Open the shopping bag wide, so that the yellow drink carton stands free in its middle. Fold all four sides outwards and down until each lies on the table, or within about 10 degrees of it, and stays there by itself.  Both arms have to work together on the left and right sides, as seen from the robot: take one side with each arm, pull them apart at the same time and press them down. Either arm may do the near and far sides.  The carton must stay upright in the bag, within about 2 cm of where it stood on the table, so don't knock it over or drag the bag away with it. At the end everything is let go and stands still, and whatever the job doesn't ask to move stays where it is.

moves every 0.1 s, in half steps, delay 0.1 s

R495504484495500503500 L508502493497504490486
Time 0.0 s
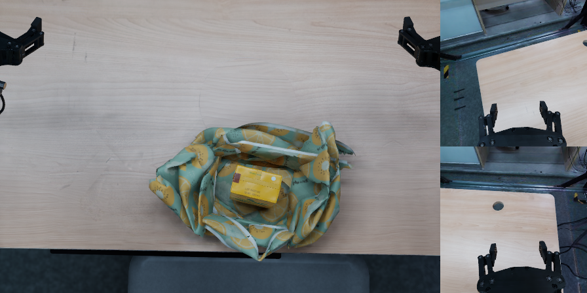C580 R568716327488560579599500514071e590705201 L432716326521561577596501473071e437707206

R490508471490502506500 L515504486493506481486
R484510458485502509500 L515506479489508474490
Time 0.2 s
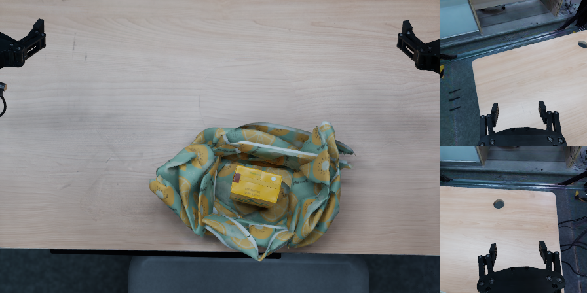C580 R568717325488562577599502514071e589705201 L433716325525561575596496471063e437707207

R483510452481502511500 L522506475489510470500
R483510449481502511500 L523506472489512470500
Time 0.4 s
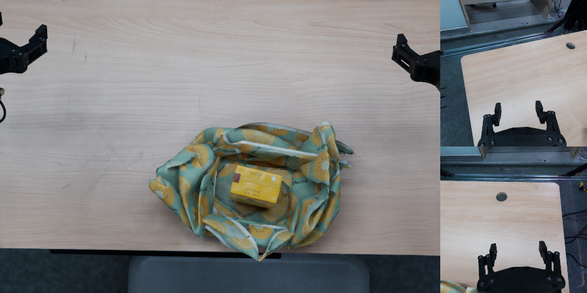C580 R565718320485566574599507513071e589705200 L436717323534561572594485468057e436706207

R488514446481502507500e565476491 L525508471487512471500
R487516447481502507500 L525512468485512472500
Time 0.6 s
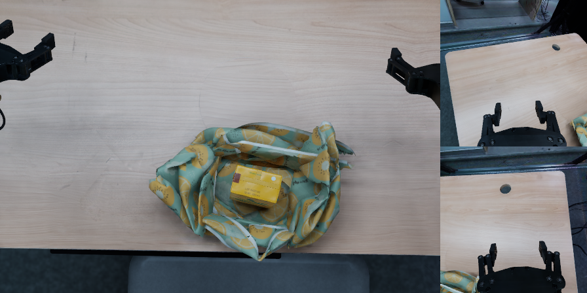C580 R564719315483570569599512512071e593704199 L439717320544559568590473465057e434706207

R485514448481502507500 L530512465486514469500
R483514449482502509500e523488491 L534514460484516470500e455480480
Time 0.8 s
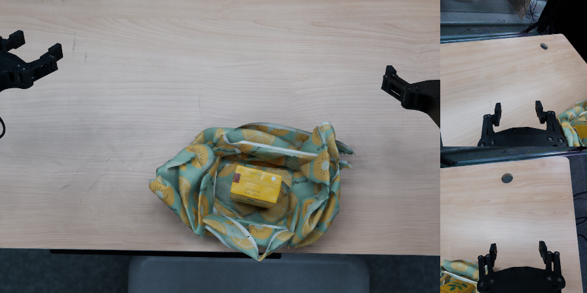C580 R562720310481575564598516510071e597702198 L442718317554557562584462462057e432705206

R484514451482500509500e522488489 L535516458483516473500e449474477
R484516451482500509500 L540526450479518480500
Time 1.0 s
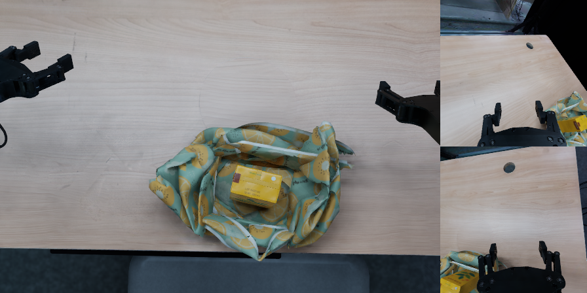C580 R560722305479578559598520508071e598701196 L446718313564553556577451459057e428703204

R485514453482502509500 L548526448479520480500
R489508470488502507500e527484495 L531514467487514487500
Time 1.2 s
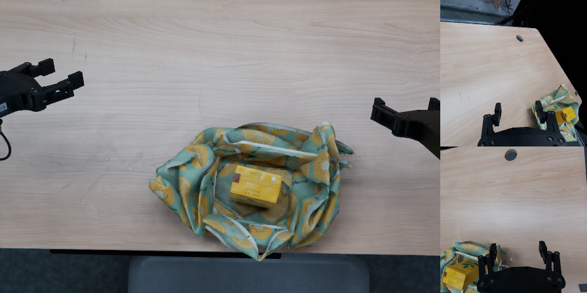C580 R559724299476581553597524506071e599701195 L450720308571551548570442458057e424701203

R490508476491502505500e551474499 L530516465485512495500e469480488
R491514466488500503500 L545518454480514498500e462474488
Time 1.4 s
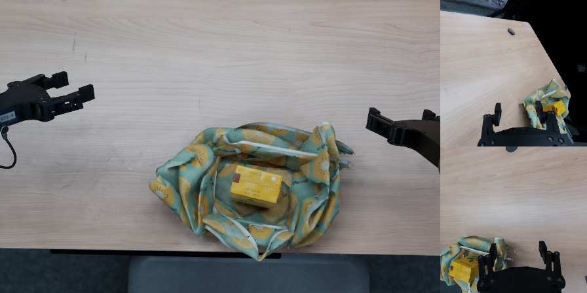C580 R557724297475582551596527504071e601699195 L454722305575550542566437458057e422700202

R488514465487500506500 L544524453481514500500
R486512466488500507500e541472498 L545522454480512505500
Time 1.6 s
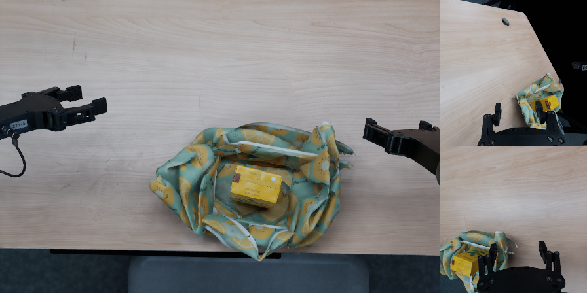C580 R556726293473584547596529503071e605697194 L458723300577553535563434459057e418697201

R486514462485502507500e554464500 L547524450476512510500
R490514468486500504500 L537528452478512513500e420428504
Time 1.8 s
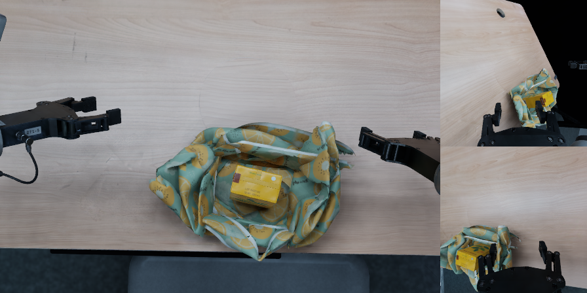C580 R554727290471585543595532501071e608695194 L463725297578555530562432461057e414693200

R486516466485500507500 L537530452476510519500e429428517
R482520459485502509500e537468499 L542530454476508526500
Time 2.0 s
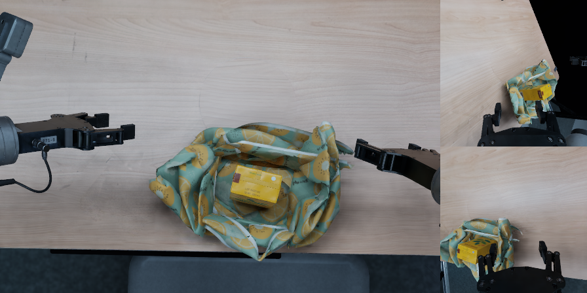C580 R553728287469587539594534499071e611693194 L467727292576561522564432465057e406686201

R480524451480502510500e547462500 L542530454476506531500
R482526450479500508500 L539528460478502530500e475468543
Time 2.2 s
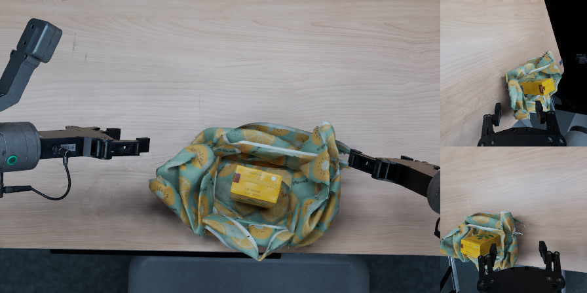C580 R551730282466588534592538496071e614690194 L471730288570569516570435470057e401681204

R489518474489500505500 L523516477488502519500e479472534
R489518478490502503500e527476510 L518514484490500518500
